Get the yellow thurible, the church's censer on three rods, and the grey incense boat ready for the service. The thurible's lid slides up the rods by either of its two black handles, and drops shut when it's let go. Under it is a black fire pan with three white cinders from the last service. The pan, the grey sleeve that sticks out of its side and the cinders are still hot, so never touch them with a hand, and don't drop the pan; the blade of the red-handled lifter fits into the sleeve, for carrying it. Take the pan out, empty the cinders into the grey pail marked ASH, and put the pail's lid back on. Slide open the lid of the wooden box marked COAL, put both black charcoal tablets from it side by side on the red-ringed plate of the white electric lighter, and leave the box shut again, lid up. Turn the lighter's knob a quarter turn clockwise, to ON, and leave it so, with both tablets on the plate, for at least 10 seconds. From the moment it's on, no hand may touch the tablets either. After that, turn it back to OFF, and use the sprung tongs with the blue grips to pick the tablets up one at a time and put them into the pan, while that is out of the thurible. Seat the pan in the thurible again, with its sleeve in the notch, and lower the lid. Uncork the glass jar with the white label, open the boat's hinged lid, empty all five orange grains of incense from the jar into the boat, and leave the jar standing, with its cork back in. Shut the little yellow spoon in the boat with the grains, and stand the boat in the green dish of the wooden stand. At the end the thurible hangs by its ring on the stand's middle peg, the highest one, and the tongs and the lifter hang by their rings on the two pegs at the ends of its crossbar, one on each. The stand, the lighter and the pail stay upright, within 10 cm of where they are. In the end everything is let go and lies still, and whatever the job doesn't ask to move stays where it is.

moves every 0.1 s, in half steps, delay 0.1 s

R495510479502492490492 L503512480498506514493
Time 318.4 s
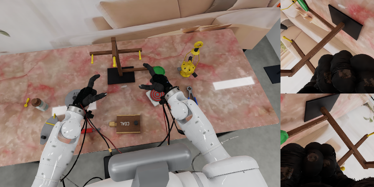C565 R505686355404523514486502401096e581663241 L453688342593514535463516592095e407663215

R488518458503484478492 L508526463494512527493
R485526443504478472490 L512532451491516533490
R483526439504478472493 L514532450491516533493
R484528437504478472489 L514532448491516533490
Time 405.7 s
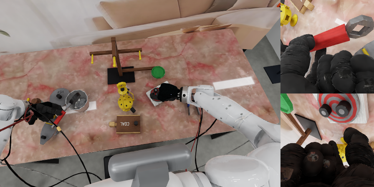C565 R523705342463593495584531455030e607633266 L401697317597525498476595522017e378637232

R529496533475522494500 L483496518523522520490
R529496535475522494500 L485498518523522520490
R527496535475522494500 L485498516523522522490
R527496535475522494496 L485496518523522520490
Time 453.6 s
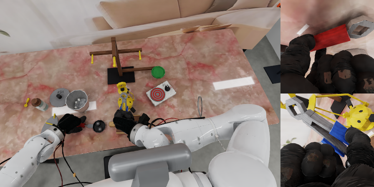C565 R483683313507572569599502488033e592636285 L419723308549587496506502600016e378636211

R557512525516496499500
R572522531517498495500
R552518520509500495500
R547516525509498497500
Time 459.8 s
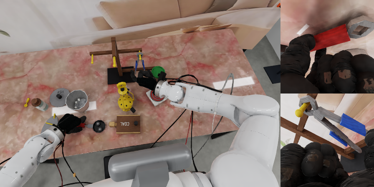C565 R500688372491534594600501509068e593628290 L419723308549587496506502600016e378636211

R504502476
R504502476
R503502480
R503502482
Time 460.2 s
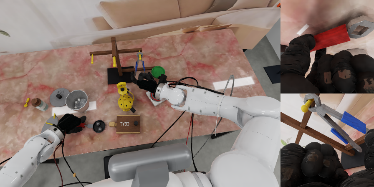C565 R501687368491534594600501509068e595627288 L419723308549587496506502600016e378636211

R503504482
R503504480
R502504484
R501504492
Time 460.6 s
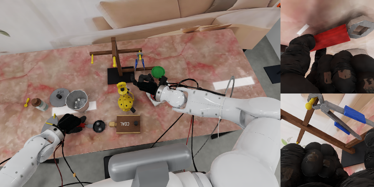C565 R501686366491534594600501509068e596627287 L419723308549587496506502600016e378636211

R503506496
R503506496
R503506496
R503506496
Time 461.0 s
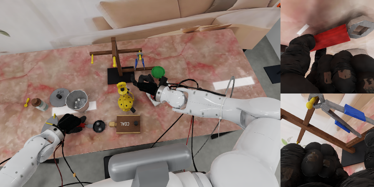C565 R501686366491534594600501509068e597627287 L419723308549587496506502600016e378636211

R503506496
R503506496
R500504498
hold
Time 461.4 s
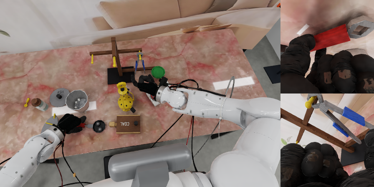C565 R501687365491534593600501509068e597627287 L419723308549587496506502600016e378636211

hold
hold
hold
hold
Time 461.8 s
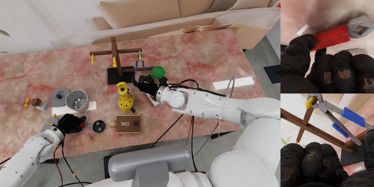C565 R501687365491535593600501509068e597627287 L419723308549587496506502600016e378636211

hold
hold
hold
hold
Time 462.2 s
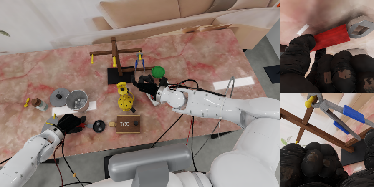C565 R501687365491535593600501509068e597627287 L419723308549587496506502600016e378636211

hold
hold
hold
hold
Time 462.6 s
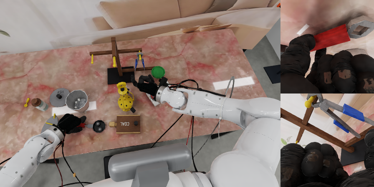C565 R501687365491535593600501509068e597627287 L419723308549587496506502600016e378636211

hold
hold
hold
hold
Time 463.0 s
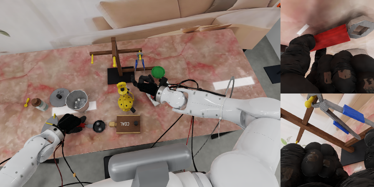C565 R501687365491535593600501509068e597627287 L419723308549587496506502600016e378636211

hold
hold
hold
hold
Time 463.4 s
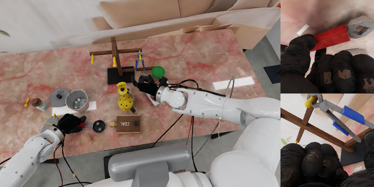C565 R501687365491535593600501509068e597627287 L419723308549587496506502600016e378636211

hold
hold
hold
hold
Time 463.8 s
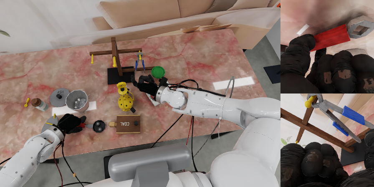C565 R501687365491535593600501509068e598626286 L419723308549587496506502600016e378636211

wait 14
R521508481493492503493 L498500498501494494490
R540516464487482504493 L497502495502486490490
R555524456483480503487 L493504495502486490490
R554522454481478503491 L497502495502488490490
R544516464486484502500 L497502495499490494490
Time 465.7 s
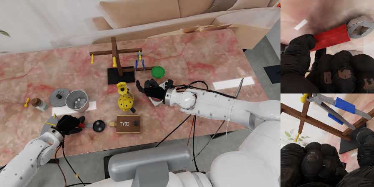C565 R508691355475545586597507524053e602623282 L419723308555583502497500600016e378636209

R532516461486482502492 L499486496498494498490
R520520447481476505491 L500468498
R516516464488484502500 L502470502
R506516462488484502493 L509462509502496500490
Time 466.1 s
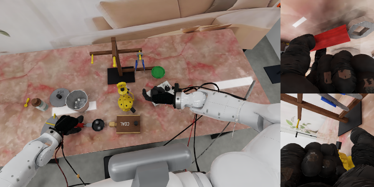C565 R513695345462554575592513538042e605621280 L419718308556583503493501600016e377633208

R494518446483478505493 L516450513500492500490
R496516459487484504500 L514456512
R486516459488484502496 L520462517500492500490
R474518447483480503495 L526460526500484500490
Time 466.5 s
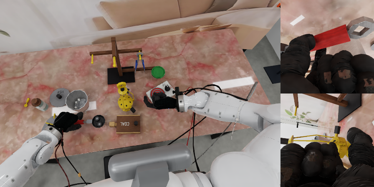C565 R512698337452560564586519547035e605622280 L420711310555583505488502599016e376631208

R473516451485482504500 L534456530502488498490
R466514456487484504500 L535472534502486498490
R460514457489484504500 L533486535502484498490
R461512462490486502500e485522506 L538492530503486496490
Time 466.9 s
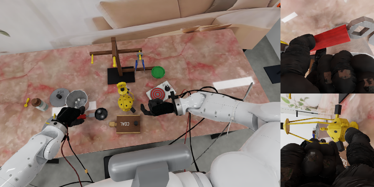C565 R505702327443564552579526555033e602624282 L426706316554583512477501597016e378635209

R470510469491490503500e488520502 L530494527500488498490
R478504482495494503500 L522496518500492498490
R482502485496494501500 L518494517502494498490
R484502487496494501500 L516498515500494500490
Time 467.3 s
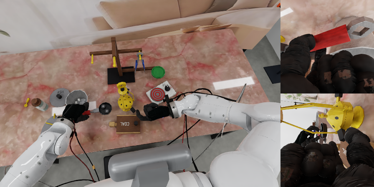C565 R500703322440566545575529559033e600627283 L430706320554583516470501595016e382641210

R486502488496496501500 L518496515500494500490
R487502490496496501500 L516496513
R490502488 L515496510502496498490
R489504490498496502500 L511498510500494500490
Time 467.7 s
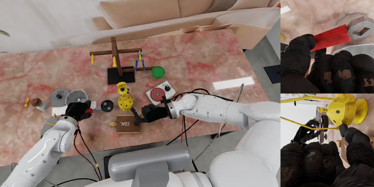C565 R498704320438566542574531560033e598628284 L433705323553583519466500594016e384645212

R490504488 L511500510500494500490
R491502491498498502500 L511496510
R495500495 L507498505
hold
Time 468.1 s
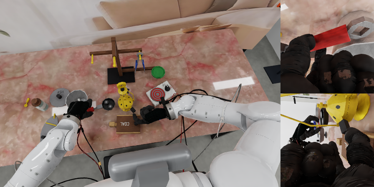C565 R496705318437566540572533561033e597629285 L435705324553583520464500593016e385647213

hold
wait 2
R489510506
R478520513500498500500
R474524512
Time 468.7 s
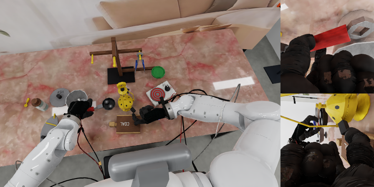C565 R494707319436567539572533561033e595631286 L435705324553583520464500593016e385647213

R476522512
R480518513
R480516511
R489508506500500500468
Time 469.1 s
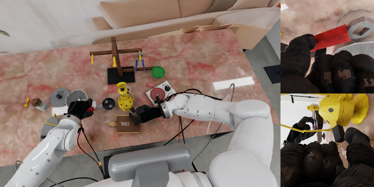C565 R490711322436567539572533562022e590634288 L435705324553583520464500593016e385647213

R496502501500500500468
R500498502500500500491
R499498504500500500491
R499498504500500500491
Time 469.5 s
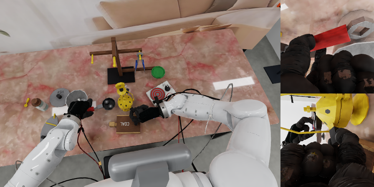C565 R490711322436567538572533562012e590634289 L435705324553583520464500593016e385647213

R500480502
R500460502
R499448504
R499444506
